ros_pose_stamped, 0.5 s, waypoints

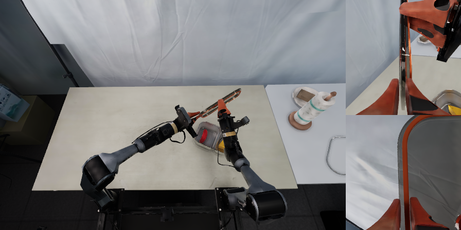R 358 -238 358, 93 17 33, 36 -27 -89, 11. L 330 -140 301, 53 -84 -14, -84 -49 -23, 7. Camera -89 -26 1020, 50 0 -86, -1 -100 -1
right_pose: {position: {x: 0.3582, y: -0.2384, z: 0.3585}, orientation: {x: -0.500, y: 0.294, z: -0.619, w: 0.530}}
right_gripper: {position: 0.0111}
left_pose: {position: {x: 0.3296, y: -0.1397, z: 0.3006}, orientation: {x: 0.615, y: -0.439, z: 0.608, w: 0.246}}
left_gripper: {position: 0.0075}

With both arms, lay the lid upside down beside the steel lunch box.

right_pose: {position: {x: 0.3893, y: -0.2320, z: 0.3211}, orientation: {x: -0.642, y: 0.278, z: -0.565, w: 0.437}}
right_gripper: {position: 0.0000}
left_pose: {position: {x: 0.3383, y: -0.1534, z: 0.2506}, orientation: {x: 0.655, y: -0.322, z: 0.579, w: 0.364}}
left_gripper: {position: 0.0000}
